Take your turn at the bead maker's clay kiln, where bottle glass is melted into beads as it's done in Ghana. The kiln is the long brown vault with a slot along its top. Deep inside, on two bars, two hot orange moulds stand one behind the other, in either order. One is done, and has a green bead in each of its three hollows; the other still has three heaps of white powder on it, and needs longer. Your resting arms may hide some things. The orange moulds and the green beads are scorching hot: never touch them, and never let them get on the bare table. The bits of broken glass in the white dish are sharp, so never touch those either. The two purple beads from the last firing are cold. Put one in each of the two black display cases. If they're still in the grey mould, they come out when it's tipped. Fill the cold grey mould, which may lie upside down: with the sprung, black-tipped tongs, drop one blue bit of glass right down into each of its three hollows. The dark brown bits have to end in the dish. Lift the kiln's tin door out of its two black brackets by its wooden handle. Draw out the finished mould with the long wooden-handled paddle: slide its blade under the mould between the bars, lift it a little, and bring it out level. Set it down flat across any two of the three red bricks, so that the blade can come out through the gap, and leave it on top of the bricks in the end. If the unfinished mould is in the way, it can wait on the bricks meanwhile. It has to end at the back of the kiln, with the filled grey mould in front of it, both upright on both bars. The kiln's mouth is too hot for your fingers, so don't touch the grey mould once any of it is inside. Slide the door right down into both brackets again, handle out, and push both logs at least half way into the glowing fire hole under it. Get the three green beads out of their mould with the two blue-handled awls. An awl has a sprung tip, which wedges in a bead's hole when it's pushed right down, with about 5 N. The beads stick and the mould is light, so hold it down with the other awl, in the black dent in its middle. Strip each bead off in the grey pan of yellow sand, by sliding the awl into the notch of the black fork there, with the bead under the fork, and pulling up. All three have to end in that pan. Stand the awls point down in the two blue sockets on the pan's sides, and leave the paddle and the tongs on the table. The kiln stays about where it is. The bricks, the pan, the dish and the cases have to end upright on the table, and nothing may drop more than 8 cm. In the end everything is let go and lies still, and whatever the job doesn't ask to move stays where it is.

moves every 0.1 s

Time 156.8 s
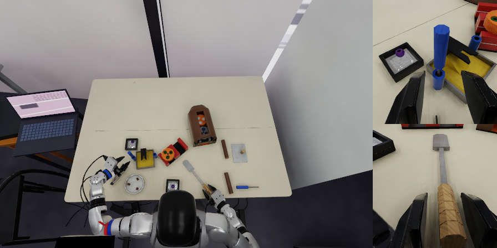C565 R519767284440533573577500563035e558721218 L419746318556541572579498439038e410719243

R503473499
R515471511497504499500
R525475523494509499500
R537485535490514497500
R543491539487516496500
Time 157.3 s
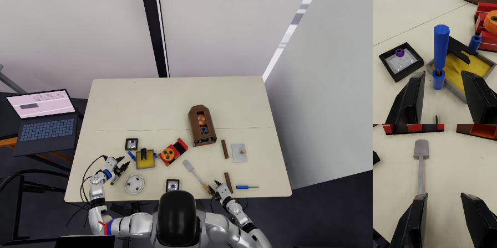C565 R528759290448544574582502557035e564710222 L419746318556541572579498439038e410719243

R547495543486518495500
R549496544485519495500
R552498543485520495500
R552499542485519495500
R550499538485519495500
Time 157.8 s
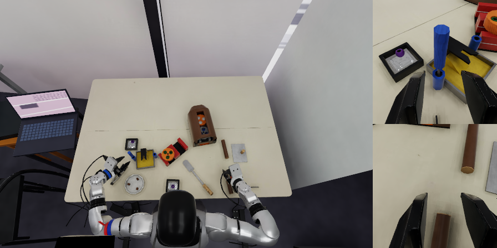C565 R549757309471563572594504535035e569705237 L419746318556541572579498439038e410719243

R547501534485518496500
R546504529484517496500
R547507526484517496500
R543509520484515496500
R541507517486513495500
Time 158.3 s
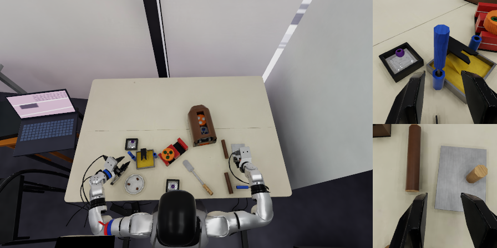C565 R565758323489577563599504514035e568708253 L419746318556541572579498439038e410719243

R534505512489511495500
R528502509492509496500
R518499506496506498500
R511496504499504499500
R505494503
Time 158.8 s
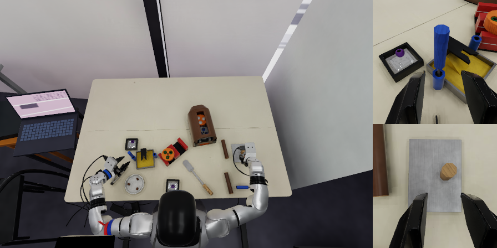C565 R573761325497584554600500505035e565709261 L419746318556541572579498439038e410719243

R502492506503501500500
R501491507504501501500
R501491507504501501500
R501492506503501501500
R501494504
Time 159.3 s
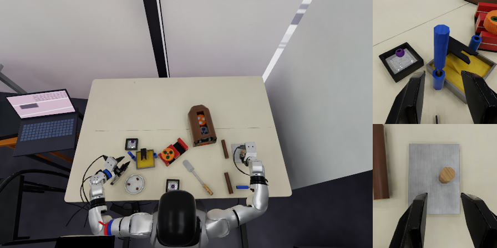C565 R573759326497583555600501504035e565709261 L419746318556541572579498439038e410719243

R501497502
hold
hold
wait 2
R501505506501500500500
R502510511502500501500
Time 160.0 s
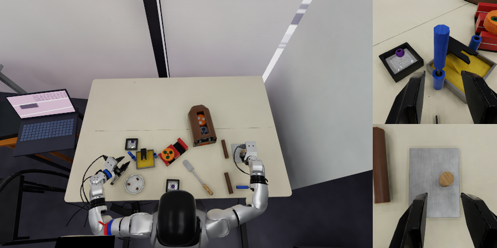C565 R574759328496582557600502504035e565710262 L419746318556541572579498439038e410719243

R503514512502499501500
R503511506
R503510504
R500509505
R499510505
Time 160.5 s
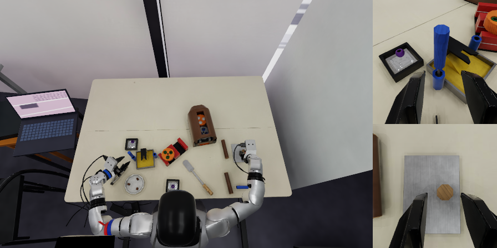C565 R574763331495581558600502505035e562712266 L419746318556541572579498439038e410719243

R500509504
R499509504
R499509504
R499508503
R499506502
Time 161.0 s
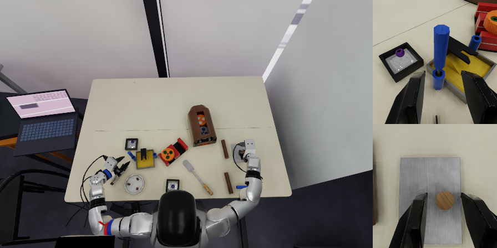C565 R575766333496581558600502504035e560713269 L419746318556541572579498439038e410719243

R499504501
R498502500
R498502500
R497502500500499500464
R498502500500500500464
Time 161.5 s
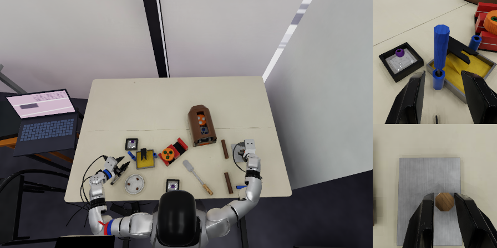C565 R575766333496581558600502504019e560714269 L419746318556541572579498439038e410719243

R498502500500500500479
R498502500500500500485
R498502499500500500485
R499501499500500501485
hold
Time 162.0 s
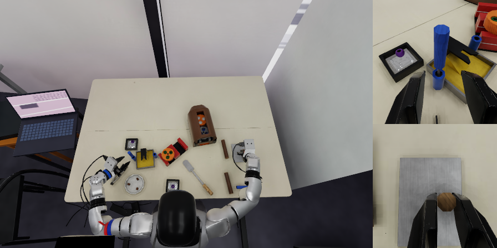C565 R575766333497581559600501505016e560714268 L419746318556541572579498439038e410719243

hold
hold
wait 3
R497487499501499498490
R494472498502498496490
R486466498507494492490
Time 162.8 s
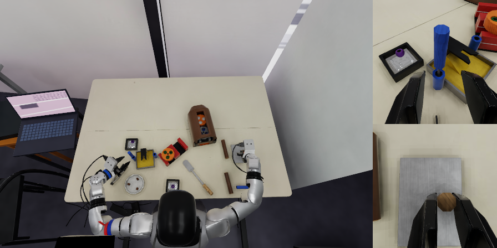C565 R573763331498581558600499506016e562712266 L419746318556541572579498439038e410719243

R481467500512492488490
R473471500516490485490
R470468503519489484490
R468464504523487482490
R468462503524487480490
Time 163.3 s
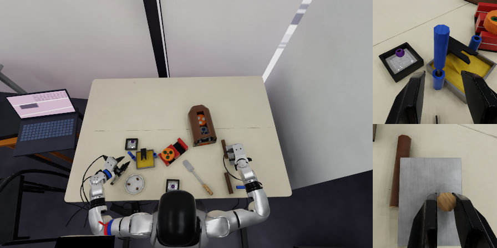C565 R563755328506569572594473519016e567711255 L419746318556541572579498439038e410719243

R466462501525486479490
R467462501525486478490
R469463501525485477490
R469466501525485477490
R470471500524484477490
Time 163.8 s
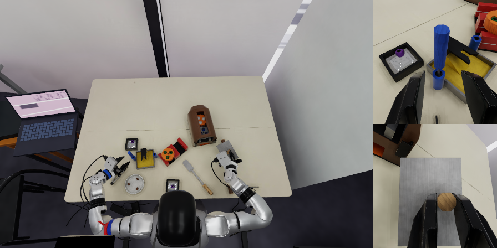C565 R549744327505543590575439524016e568710251 L419746318556541572579498439038e410719243

R470474500523482479490
R471477502522480480490
R472479503521479481490
R473482504521478481490
R474484505520477482490
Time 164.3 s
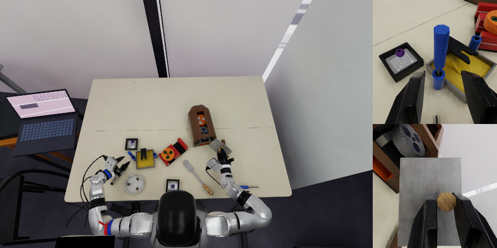C565 R538737328488520597550417523016e568711250 L419746318556541572579498439038e410719243

R476488507519476482490
R476491508518474483490
R477494508517473484490
R478496508515473484490
R479498507514473484490
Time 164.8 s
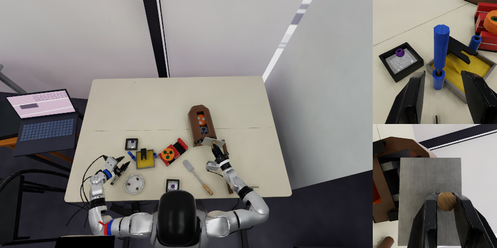C565 R527734333452503588518403513016e566713255 L419746318556541572579498439038e410719243

R481499507514473484490
R484501505512476486490
R487502504510480487490
R494501502506489492490
R498499500503495497490
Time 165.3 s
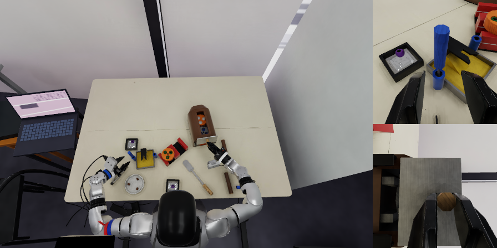C565 R521735335429504571498400503016e563716263 L419746318556541572579498439038e410719243

R500497500
R499494501
R500494501
R500493501
R500494501
